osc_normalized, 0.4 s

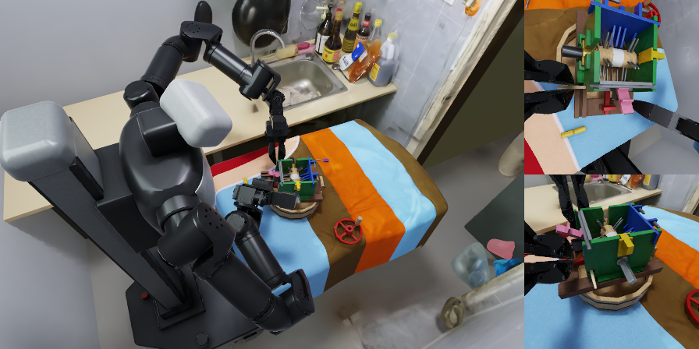R 314 18 152, 49 44 -75, -45 -61 -65, 0. L 386 123 136, -17 -47 -87, -94 34 0, 5. Camera 32 -555 1146, 23 53 -82, 92 -40 0

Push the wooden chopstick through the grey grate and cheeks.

[0.000, 0.000, 0.000, 0.000, 0.000, 0.000, 1.00, 0.002, 0.001, 0.000, 0.002, -0.002, 0.003, 0.91]
